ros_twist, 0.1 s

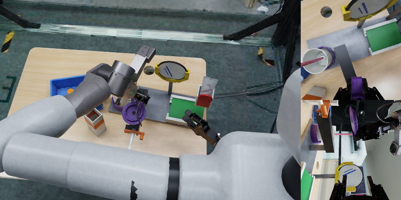R 330 140 178, 62 78 11, -7 -8 99, 41. L 373 300 195, 31 -21 -93, -40 -91 7, 21. Camera -147 225 1115, 49 4 -87, 8 -100 0

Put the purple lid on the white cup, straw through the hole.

right_twist: {linear: {x: -0.003, y: 0.006, z: -0.016}, angular: {x: -0.46, y: -0.10, z: 0.02}}
right_gripper: {position: 0.037}
left_twist: {linear: {x: 0.044, y: -0.160, z: -0.012}, angular: {x: -0.11, y: -0.06, z: -0.30}}
left_gripper: {position: 0.000}
